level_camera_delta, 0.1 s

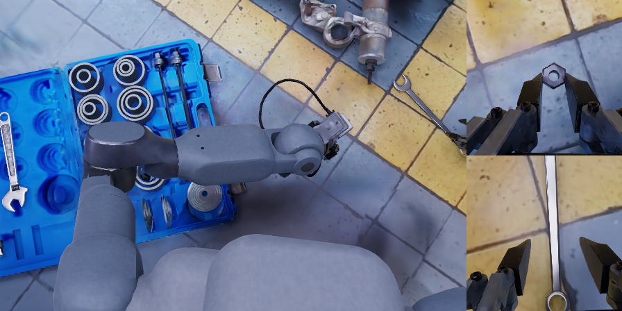R 552 1383 291, -32 87 38, 76 0 65, 49. L 235 1347 262, 36 90 26, 59 0 -81, 20. Camera 1442, 0 99 16, 100 0 0

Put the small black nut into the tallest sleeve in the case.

R500500500500500500501 L444460488498496503480
